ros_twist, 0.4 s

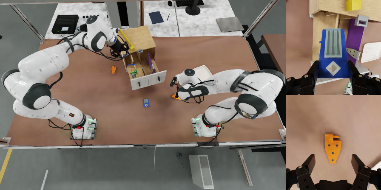R 241 -309 73, 1 0 -100, 88 -48 1, 78. L 417 134 392, 11 -37 -92, 37 -85 38, 56. Camera -274 -8 1192, 41 1 -91, -1 -100 -2

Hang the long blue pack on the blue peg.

right_twist: {linear: {x: 0.001, y: 0.000, z: 0.003}, angular: {x: 0.00, y: 0.00, z: 0.00}}
right_gripper: {position: 0.078}
left_twist: {linear: {x: 0.010, y: 0.031, z: -0.048}, angular: {x: -0.21, y: 0.33, z: 0.60}}
left_gripper: {position: 0.016}
